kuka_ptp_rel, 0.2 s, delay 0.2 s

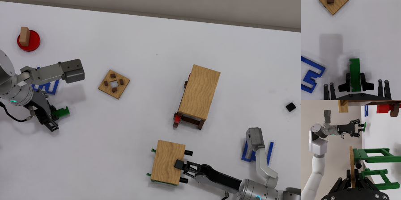R joints 38 56 -78 -96 128 30 33, 361 2 112, 21 98 -1, 0 -1 -100, 7. L joints -72 60 87 -75 -22 34 -65, 453 324 35, 3 -25 -97, -85 -51 11, 19. Camera 188 36 993, 33 5 -94, 16 -99 0

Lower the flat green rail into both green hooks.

R: GRIP(0.0)
L: PTP_REL {A1 2.54, A2 -0.38, A3 0.01, A4 2.26, A5 -13.33, A6 2.72, A7 -0.88}
L: GRIP(0.0)
